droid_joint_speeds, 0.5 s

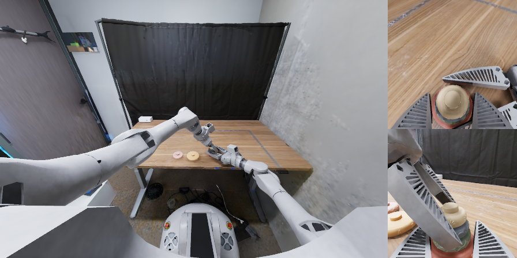R joints -77 -16 -4 -71 9 4 40, 420 -107 35, 75 63 -20, 64 -77 0, 81. L joints 27 7 54 -63 -24 61 -28, 419 -108 54, 33 -47 -82, -82 -58 0, 75. Base. Camera -235 26 588, 87 1 -49, 0 -100 -1

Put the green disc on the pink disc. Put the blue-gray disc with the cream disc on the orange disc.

[-0.01, 0.00, -0.01, -0.02, -0.01, -0.02, -0.01, 0.59, 0.00, 0.00, 0.00, -0.01, 0.00, 0.00, 0.00, 0.65, 0.000, 0.000, 0.000]
